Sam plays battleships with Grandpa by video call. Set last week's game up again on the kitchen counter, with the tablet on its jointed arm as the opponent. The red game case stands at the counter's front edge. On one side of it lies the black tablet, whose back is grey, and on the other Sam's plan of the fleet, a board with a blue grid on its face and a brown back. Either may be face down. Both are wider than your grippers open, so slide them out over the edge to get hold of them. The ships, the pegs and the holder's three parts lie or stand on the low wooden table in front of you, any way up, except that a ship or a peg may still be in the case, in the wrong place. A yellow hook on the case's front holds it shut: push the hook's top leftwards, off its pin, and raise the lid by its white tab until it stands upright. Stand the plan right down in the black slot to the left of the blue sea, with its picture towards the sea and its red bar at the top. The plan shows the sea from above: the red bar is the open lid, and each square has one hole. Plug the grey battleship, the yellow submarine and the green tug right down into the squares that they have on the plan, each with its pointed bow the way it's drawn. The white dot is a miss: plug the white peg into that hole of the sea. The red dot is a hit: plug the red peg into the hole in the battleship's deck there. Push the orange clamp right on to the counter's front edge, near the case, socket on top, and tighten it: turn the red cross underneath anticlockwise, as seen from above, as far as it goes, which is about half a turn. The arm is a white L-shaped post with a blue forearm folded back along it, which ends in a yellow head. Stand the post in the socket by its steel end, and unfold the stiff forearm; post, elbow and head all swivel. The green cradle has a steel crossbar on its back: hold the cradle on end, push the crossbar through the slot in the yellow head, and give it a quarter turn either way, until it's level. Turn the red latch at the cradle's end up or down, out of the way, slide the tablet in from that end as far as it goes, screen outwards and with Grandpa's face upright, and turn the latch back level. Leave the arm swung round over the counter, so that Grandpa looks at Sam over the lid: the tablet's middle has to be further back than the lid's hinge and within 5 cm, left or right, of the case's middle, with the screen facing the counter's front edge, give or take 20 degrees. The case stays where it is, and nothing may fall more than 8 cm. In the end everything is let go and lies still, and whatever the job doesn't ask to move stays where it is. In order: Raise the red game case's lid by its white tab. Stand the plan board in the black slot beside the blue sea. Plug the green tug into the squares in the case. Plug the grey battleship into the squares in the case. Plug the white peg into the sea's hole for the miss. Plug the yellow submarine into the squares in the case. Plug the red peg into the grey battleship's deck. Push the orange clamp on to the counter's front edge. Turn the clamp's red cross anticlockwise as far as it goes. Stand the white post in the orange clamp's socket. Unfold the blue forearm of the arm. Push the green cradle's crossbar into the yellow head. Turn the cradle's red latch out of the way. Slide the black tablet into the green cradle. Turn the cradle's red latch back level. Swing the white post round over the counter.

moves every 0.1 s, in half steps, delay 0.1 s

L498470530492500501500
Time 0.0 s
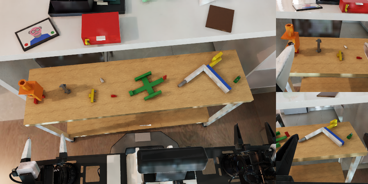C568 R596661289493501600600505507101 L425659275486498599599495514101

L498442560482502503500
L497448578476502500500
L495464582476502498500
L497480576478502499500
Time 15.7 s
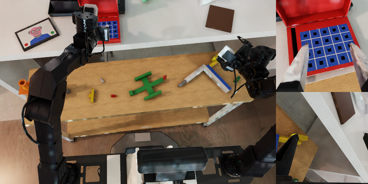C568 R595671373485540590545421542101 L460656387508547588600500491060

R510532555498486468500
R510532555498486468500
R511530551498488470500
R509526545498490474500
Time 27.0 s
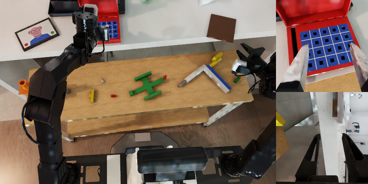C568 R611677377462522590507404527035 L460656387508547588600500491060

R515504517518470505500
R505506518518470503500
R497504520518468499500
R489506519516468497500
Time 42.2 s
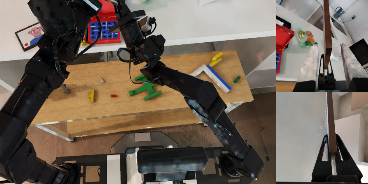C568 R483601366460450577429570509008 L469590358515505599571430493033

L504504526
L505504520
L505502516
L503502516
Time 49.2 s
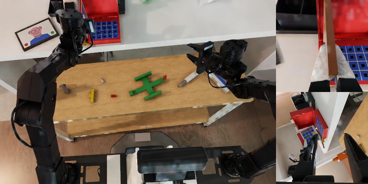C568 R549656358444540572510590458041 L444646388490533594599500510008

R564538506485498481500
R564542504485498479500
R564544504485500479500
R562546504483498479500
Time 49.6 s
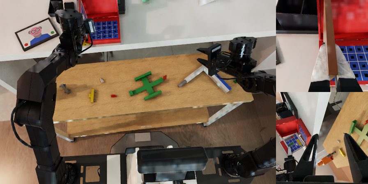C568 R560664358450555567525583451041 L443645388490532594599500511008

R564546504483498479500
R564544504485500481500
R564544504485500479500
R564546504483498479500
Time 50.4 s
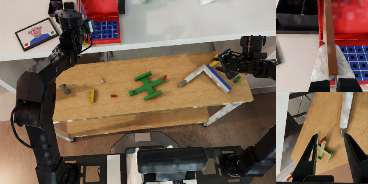C568 R583682358468579552552560439041 L443645388490532594599500511008

R564548502485500479500
R564548502485498479500
R562546502483500479500
R564548502483500479500
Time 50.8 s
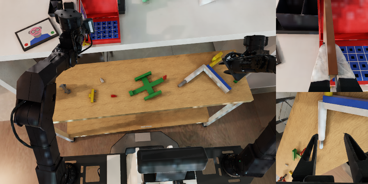C568 R595691358481588543562545435041 L443645388490532594599500511008

R564548502485498479500
R564548500485500479500
R564548500485500479500
R562546502485498479500
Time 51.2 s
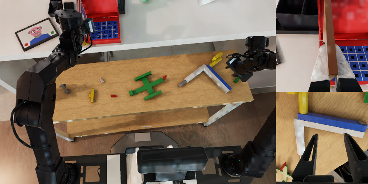C568 R607699359495594534569528433041 L443645388490532594599500511008

R558544502485500481500
R538530501491500487500
R532524500493500489500
R532522500493500489500
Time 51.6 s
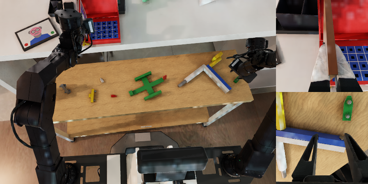C568 R616707359506596527573514433041 L443645388490532594599500511008

R532520502495500492500
R526520500494500494500
R522516499494502494500
R520512501496502494500
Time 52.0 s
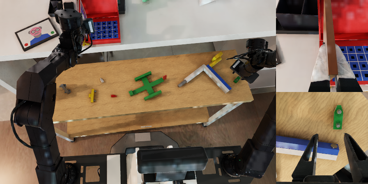C568 R621710359512597523574507433041 L443645388490532594599500511008

R518510501496500496500
R518510499496500496500
R518510499
R516510499498502496500
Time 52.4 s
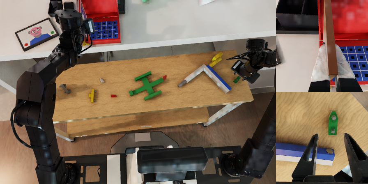C568 R623712359515597521574503433041 L443645388490532594599500511008

R512506501
R506502502
R504500502
R504500502
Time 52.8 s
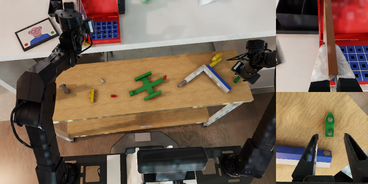C568 R625713358517597520574501433041 L443645388490532594599500511008

R504500502
R504500502
R504500502
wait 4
L502508502504500500493
L504514502506500502493
L502520500
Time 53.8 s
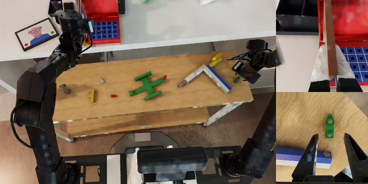C568 R625713359517596520574501433041 L443645388490530595599499511008

L502526500
L504516494
L505510488
L503512490496500500493
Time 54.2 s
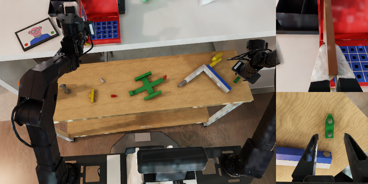C568 R625713359517596520574501433041 L443648388490529595599500511008

L502512498494500500493
L502512504492500499493
L502514506492500499493
L499516508490500499493
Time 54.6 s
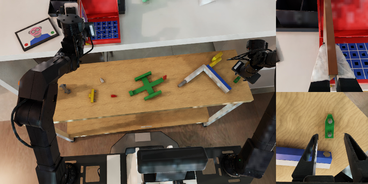C568 R625713359517596520574501433041 L443649388490531594599500511008

L499518510488500499493
L499516512488500499493
L499516512488500499493
L499512508492500497493
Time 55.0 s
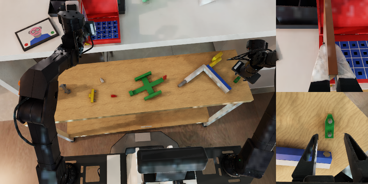C568 R625713359517596520574501433041 L443651389490538592599501510008

L500506504
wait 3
L500506502
L500512502
L500516502
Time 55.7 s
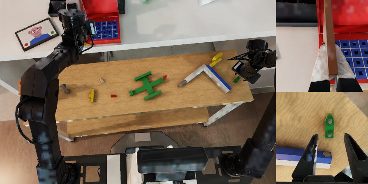C568 R625713359517596520574501433041 L443652390490540591599500510008

L500518500498500500493
L500512500498500500521
L500510500498500500521
L500510498498500500516
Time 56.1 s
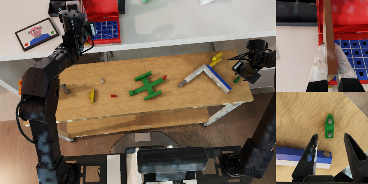C568 R625713359517596520574501433041 L443653390490539591599500510019

L500512498
L500512498
L500510498
L500506498
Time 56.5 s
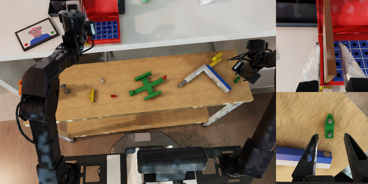C568 R625713359517596520574501433041 L443653390491539592599500510028

L501498484
L502492472
L504484468
L505480480
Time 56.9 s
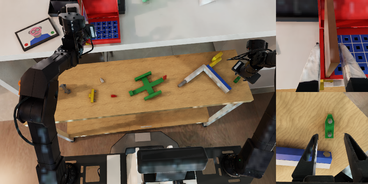C568 R625713359517596520574501433041 L443654387490541591599500510028

L505484484
L503490484
L503492484
L505492484
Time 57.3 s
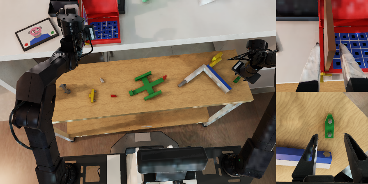C568 R625713359517596520574501433041 L443652384491541591599500510028

L503488484
L503490484
L503490488
L504492494
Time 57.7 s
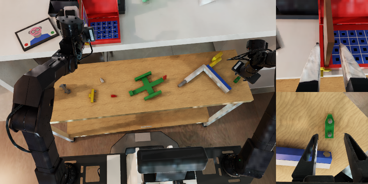C568 R625713359517596520574501433041 L444651381491541591599500510028

L504496498
hold
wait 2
R502524500
R506546502498502500500
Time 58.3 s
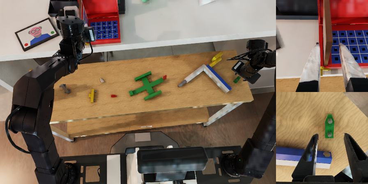C568 R625713359517596521574502433041 L444650381491540591599500510028

R506556500
R506554498
R504532500498500502460
R502514498498500502460
